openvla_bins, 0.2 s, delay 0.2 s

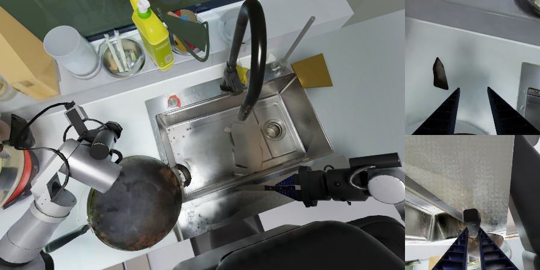R 262 183 675, -61 24 76, -1 95 -31, 17. L -323 -19 659, -31 -33 89, 84 -54 10, 47. Camera 937, 0 -22 -97

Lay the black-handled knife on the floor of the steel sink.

121 107 134 129 126 115 0 145 120 121 138 123 142 118
